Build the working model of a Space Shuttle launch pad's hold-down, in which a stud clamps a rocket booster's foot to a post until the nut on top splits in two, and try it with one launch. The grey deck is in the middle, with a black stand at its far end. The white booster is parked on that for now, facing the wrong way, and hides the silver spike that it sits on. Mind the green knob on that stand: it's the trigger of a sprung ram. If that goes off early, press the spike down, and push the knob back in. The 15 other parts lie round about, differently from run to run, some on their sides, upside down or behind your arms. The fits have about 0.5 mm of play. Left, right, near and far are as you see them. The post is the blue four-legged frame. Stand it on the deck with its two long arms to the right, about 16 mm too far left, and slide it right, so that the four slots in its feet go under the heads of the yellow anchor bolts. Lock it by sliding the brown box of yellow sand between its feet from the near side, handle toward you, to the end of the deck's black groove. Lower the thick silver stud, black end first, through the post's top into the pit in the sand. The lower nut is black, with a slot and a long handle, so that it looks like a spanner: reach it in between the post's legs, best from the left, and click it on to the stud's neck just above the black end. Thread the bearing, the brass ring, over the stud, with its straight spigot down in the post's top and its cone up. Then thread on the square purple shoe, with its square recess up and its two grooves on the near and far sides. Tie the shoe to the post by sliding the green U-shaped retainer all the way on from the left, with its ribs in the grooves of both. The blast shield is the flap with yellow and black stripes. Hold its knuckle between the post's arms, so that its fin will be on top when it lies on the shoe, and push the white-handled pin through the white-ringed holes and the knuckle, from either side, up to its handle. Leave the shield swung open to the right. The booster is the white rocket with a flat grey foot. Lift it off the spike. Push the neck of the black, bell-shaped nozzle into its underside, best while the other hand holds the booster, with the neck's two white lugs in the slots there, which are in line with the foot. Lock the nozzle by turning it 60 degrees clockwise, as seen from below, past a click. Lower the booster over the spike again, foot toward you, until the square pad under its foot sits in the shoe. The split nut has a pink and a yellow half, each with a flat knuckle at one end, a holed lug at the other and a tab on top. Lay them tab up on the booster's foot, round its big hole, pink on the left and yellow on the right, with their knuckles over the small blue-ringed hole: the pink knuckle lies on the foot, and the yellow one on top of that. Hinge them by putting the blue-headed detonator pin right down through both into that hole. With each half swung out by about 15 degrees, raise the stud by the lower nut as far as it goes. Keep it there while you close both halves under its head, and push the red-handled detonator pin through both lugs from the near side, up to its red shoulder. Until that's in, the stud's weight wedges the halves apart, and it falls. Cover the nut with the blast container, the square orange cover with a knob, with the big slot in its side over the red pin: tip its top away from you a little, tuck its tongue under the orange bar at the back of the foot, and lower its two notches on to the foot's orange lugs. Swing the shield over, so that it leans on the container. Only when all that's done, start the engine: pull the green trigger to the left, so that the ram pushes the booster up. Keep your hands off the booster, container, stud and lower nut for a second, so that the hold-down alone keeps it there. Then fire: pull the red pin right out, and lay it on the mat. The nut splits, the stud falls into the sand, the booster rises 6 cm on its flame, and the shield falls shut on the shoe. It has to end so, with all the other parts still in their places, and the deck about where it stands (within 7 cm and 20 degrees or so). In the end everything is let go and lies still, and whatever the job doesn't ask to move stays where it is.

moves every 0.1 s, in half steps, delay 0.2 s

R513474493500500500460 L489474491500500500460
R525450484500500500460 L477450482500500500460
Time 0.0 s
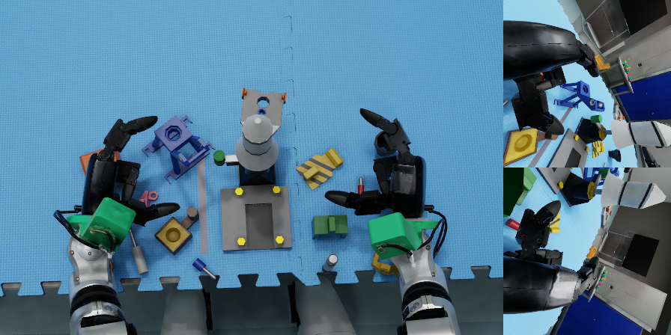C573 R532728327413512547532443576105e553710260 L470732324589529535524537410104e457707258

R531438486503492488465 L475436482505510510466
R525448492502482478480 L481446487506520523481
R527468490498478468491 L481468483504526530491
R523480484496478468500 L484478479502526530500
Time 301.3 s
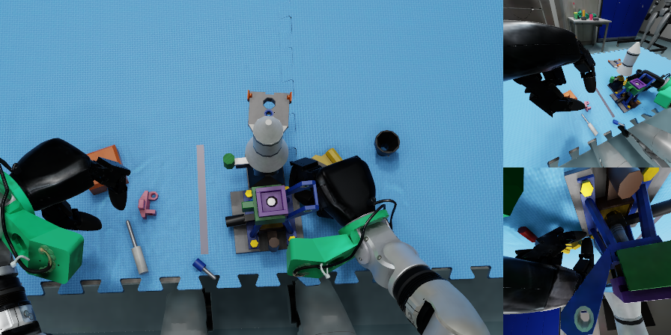C573 R517753321452584527456451575003e558707263 L454715303533593482426514435025e439695253

R517500511502506494500 L492492505504494496500
R517500511502506496500 L492490505504496496500
R517500511502506496500 L492490505504496498500
R517500511502506496500 L492490505504494498500
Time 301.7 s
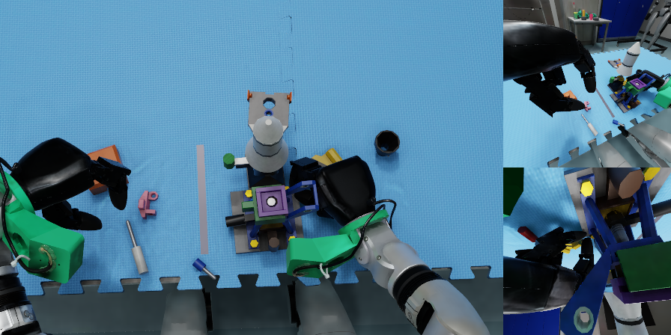C573 R517753321453584527456451575003e558707263 L454715303533593482426513435025e439695253

R517500511502506496500 L494488506506494496500
R517500511502506496500 L493488508506494496500
R521502510502504496500 L491488507504494496500
R525502510502502498500 L492488505504494498500
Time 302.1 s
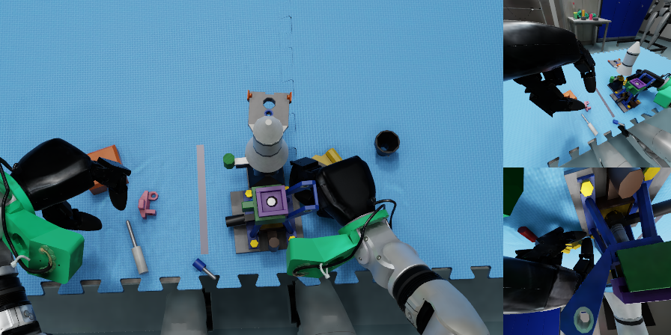C573 R517753321453584527456451575003e558707263 L454715302533593482425513435025e439695253

R531502512 L492488505504496498500
R533502514502504496500 L494488506504496498500
R533500516504506496500 L492490505504494496500
R535496519504506496500 L494490506504494496500
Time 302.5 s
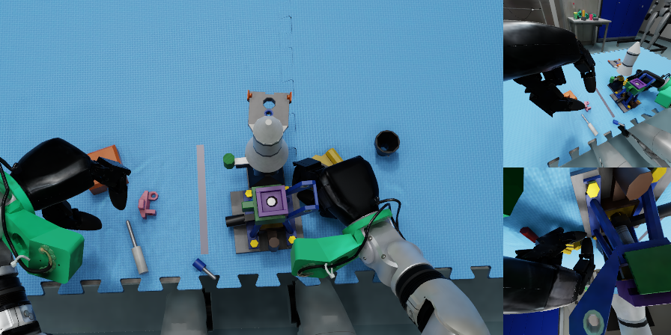C573 R518754321452584526455451575002e558706263 L454715303533593482425513435025e439694254

R527492518506506498500 L494490506506494496500
R527490518506506498500 L494488506506494496500
R529490520506506498500 L492488505504494496500
R527490520506504498500 L491488507504494498500
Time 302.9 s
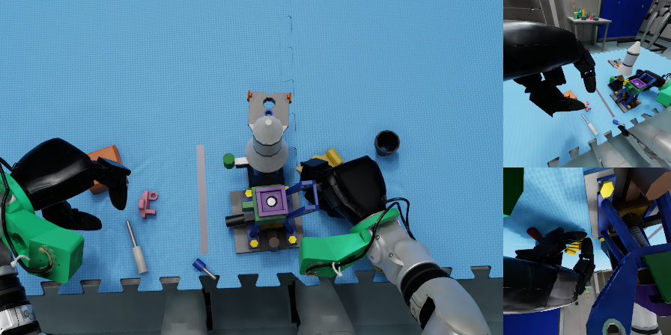C573 R521755321453585525455453576002e558706264 L454715303533593482425513435025e439694254

R523490518506506498500 L491488507504494496500
R517490515506506500500 L491488507504494496500
R513490515506506500500 L492488505504494496500
R515494513504506498500 L494488506504496498500
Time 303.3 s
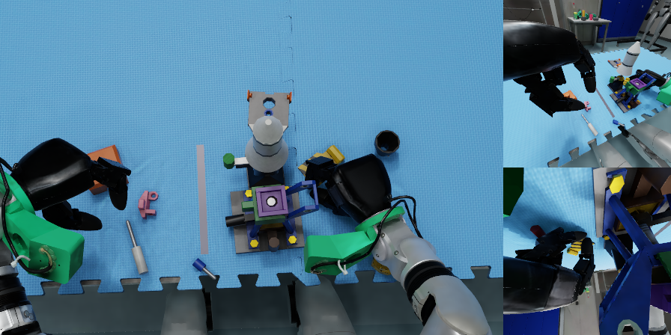C573 R523754322453585525455452575002e558706264 L454715303533593482426514435025e439695253

R515492513504506498500 L494488506506496498500
R515490515506506498500 L494488506504496498500
R517492515506506498500 L494488506506496496500
R519494513504506498500 L492488505504494496500
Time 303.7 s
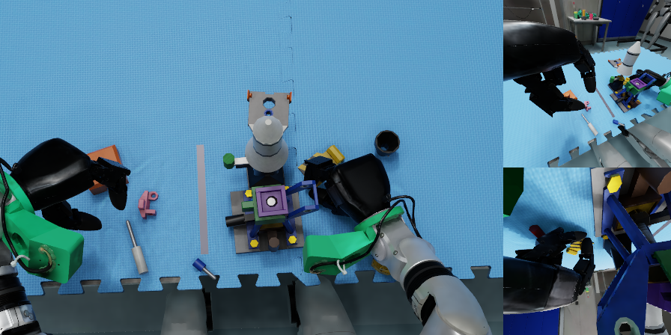C573 R522754322453585525455452575002e558706264 L454715303533593481426513435025e439694254

R517494513504506498500 L492488505504494496500
R515492513506504500500 L493488508504494496500
R515492513506506498500 L492488505504494496500
R517492513506506498500 L492488505504494496500
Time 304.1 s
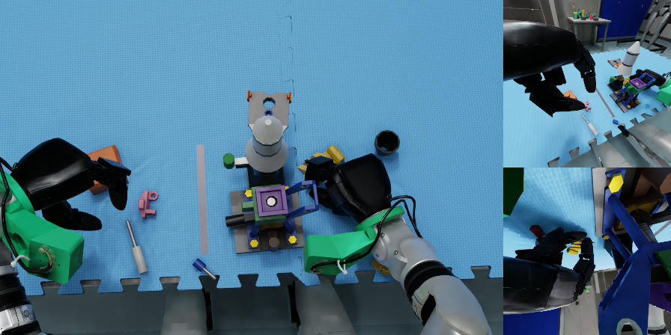C573 R523754322453585525455452575002e558706264 L454715303533593482425513435025e439694254

R515490515506506498500 L492488505504494496500
R517494513504506498500 L492488505504494496500
R517494513504506498500 L492488505504494496500
R515494513504506498500 L494490506504496498500
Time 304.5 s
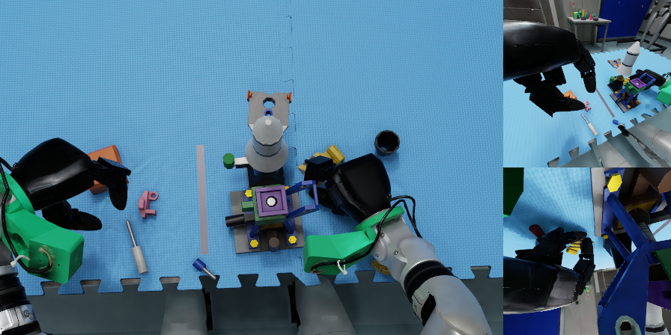C573 R522754322453584526455452575002e558706264 L454715303533593482425514435025e439694254

R515492513504506498500 L498494504
R515492513504506498500 L498498504
R515492513504506498500 L500498502
R517494513504506498500
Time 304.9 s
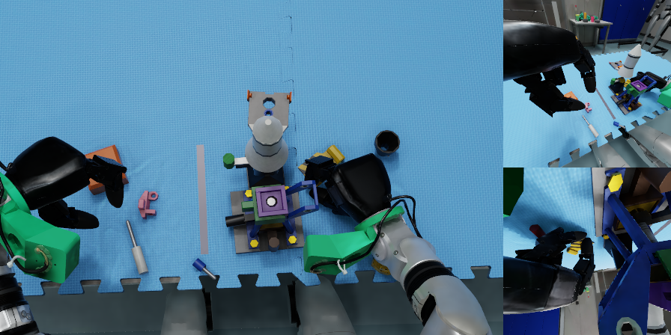C573 R523754322453585525455452575002e558706264 L453714303534593483427515434025e438694253

R517494513504506498500
R519494513504506498500
R517494513506506498500
R517494513506506498500
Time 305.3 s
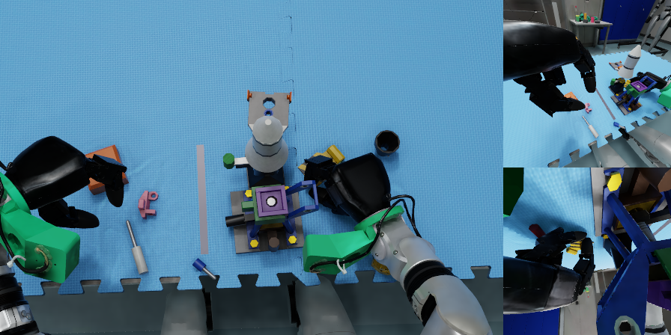C573 R522754322453585525455452575002e558705264 L453713303534593484427515434025e438694253

R517494513506506498500
R515494513504504498500
R515492511504504498500
R513492513504504498500
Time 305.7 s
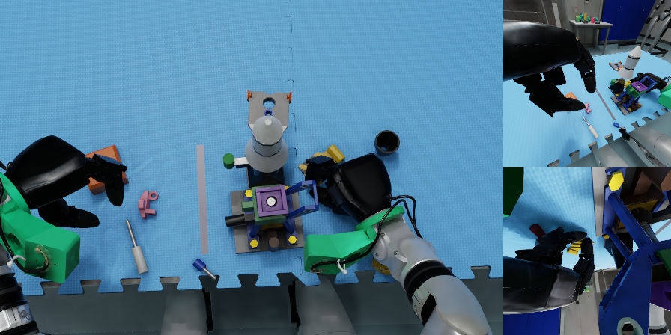C573 R523754322453585526455452575002e558706264 L453713303534593484427516434025e438694253

R513492513506504500500
R515494513504506498500
R517492513506506498500
R513490515506506498500
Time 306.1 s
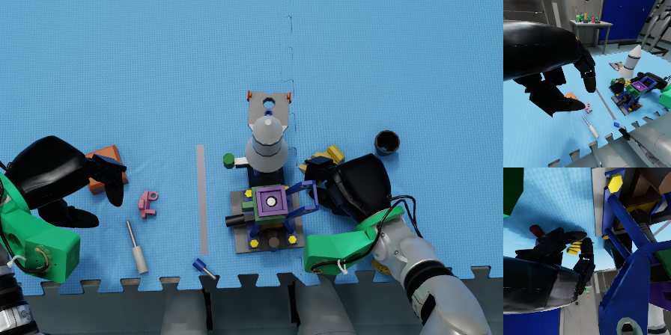C573 R523754322453585525455453575002e558706264 L453713303534593484427515434025e438694253

R517494513504506498500
R517494513504506498500
R509488511506506498500
R503484510508508501500
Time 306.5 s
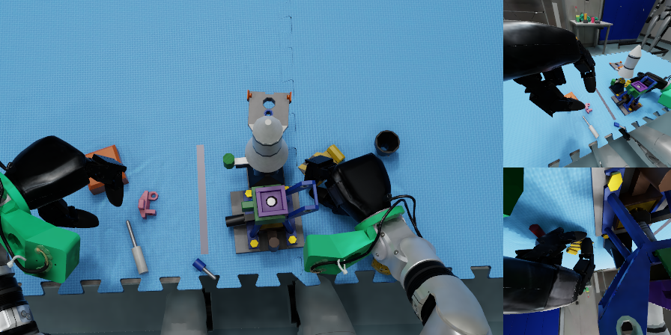C573 R523754322453584525455452575002e558706264 L453713303534593484427515434025e438694253

R495480508508508501500
R497480508508508501500
R499484514512514501500
R499488518514518501500
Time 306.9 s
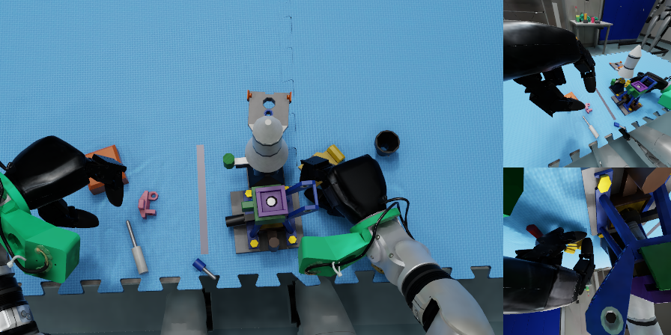C573 R520753321452584527456451575002e559706263 L453713303534593484427515434025e438694253

R501492520516518501500
R506494521516520499500
R505496518516520499500
R509496519516520497500
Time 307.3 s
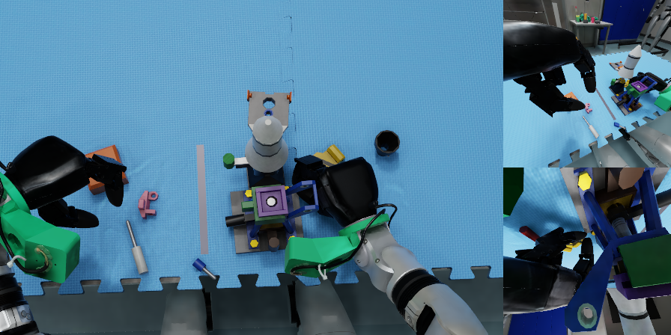C573 R518751322452581533461447575002e558707262 L453713303534593484427515434025e438694253

R511494517512514497500
R513496513508508497500
R513496509506504496500
R513496509504504496500
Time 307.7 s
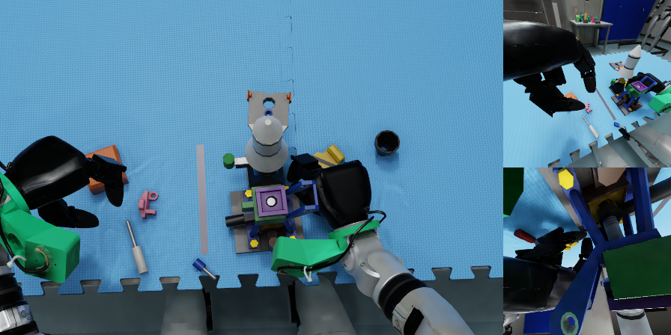C573 R516751323455579542468442575002e555709261 L453713303534593484427515434025e438694253

R513494509504504496500
R513496509504504498500
R515496509506504498500
R515496509504504498500
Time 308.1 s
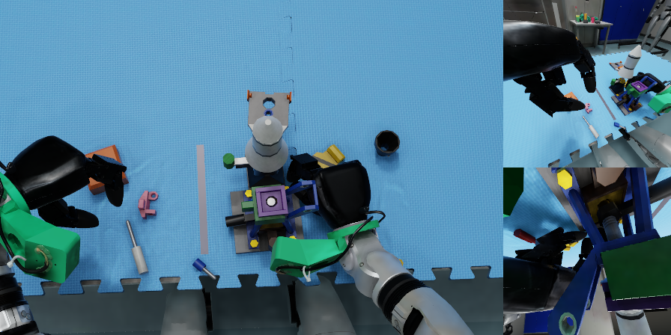C573 R516751324455579542468442575002e555709261 L453713303534593484427515434025e438694253

R513496509504504498500
R513496509504504496500
R513496509504504496500
R513496509504504496500
R513494509506504498500
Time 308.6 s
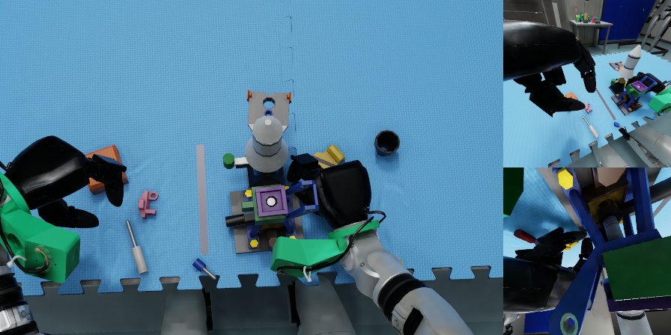C573 R516751324455579542468442575002e555709261 L453713303534593484427515434025e438694253

R517498511506504496500
R519500513508506497500
R521504514508506497500
R521500516508506497500
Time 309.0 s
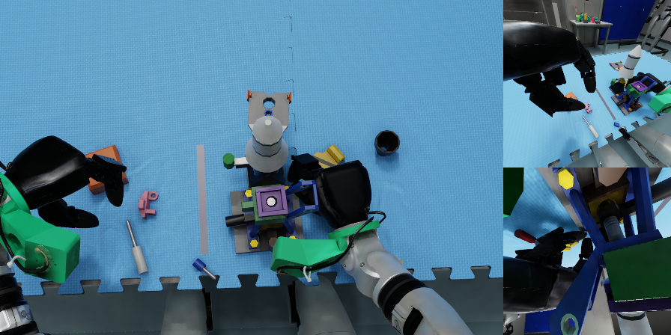C573 R516751324455579542468442575002e555709261 L453713303534593484427515434025e438694253

R519496515508504497500
R517494513506504496500
R515494513506504496500
R513494511504504496500
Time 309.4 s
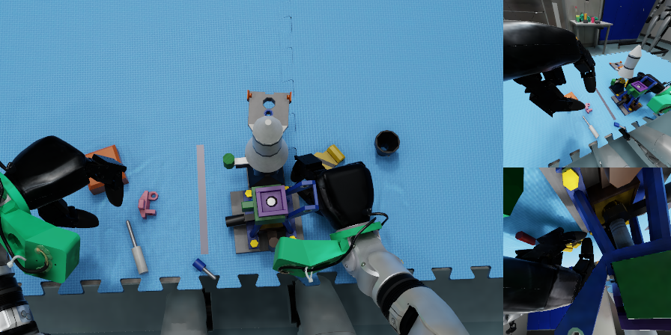C573 R517753324456578544469441574002e553709261 L453713303534593484427515434025e438694253

R515494511504504496500
R513494511504504496500
R513494511506504496500
R513494511506504496500
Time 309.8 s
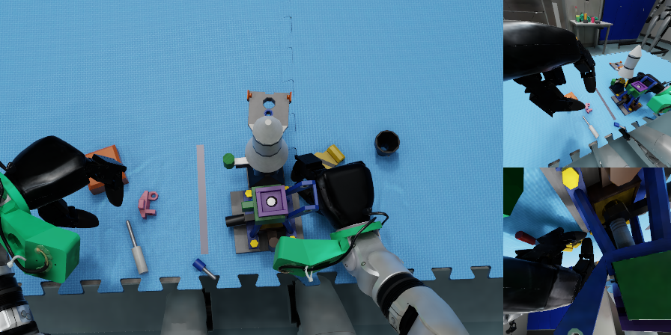C573 R518753324456578544469441574002e553709262 L453713303534593484427515434025e438694253

R513494511506504496500
R513494511506502498500
R513494511504502498500
R513494511504504496500
R513494511504504496500
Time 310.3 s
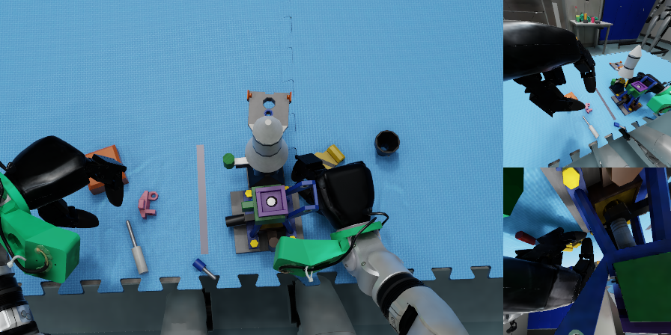C573 R518753324456578544469441574002e553709262 L453713303534593484427515434025e438694253

R513492511506504496500
R513494509506504496500
R513494509504504496500
R517494511504504496500
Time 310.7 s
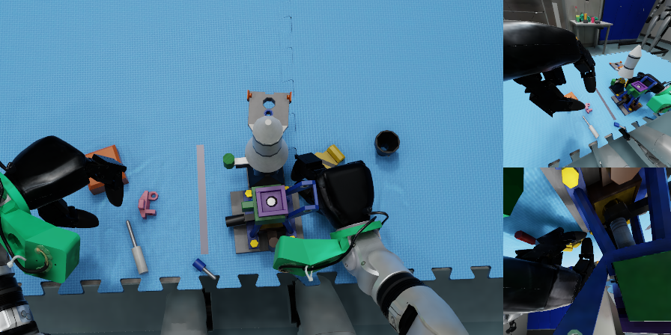C573 R518753324456578544469441574002e553709262 L453713303534593484427515434025e438694253

R519496513
R527498514504504498500
R533496514506504498500
R535492515506504498500
